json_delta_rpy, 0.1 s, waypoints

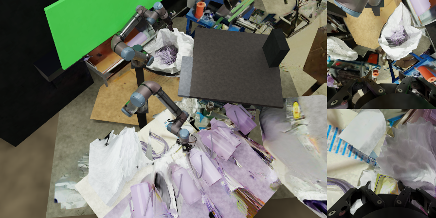R 381 -765 367, 7 -6 -100, 84 -53 9, 88. L 370 332 724, 48 1 -88, 1 100 2, 88. Camera 122 -1442 2481, 4 45 -89, 100 -8 1

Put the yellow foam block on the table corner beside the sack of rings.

{"right": {"position": {"x": 0.8, "y": 0.7, "z": -0.3}, "rotation": {"roll": 0.2, "pitch": 0.2, "yaw": 0.3}, "grip": 0.60}, "left": {"grip": 0.54}}
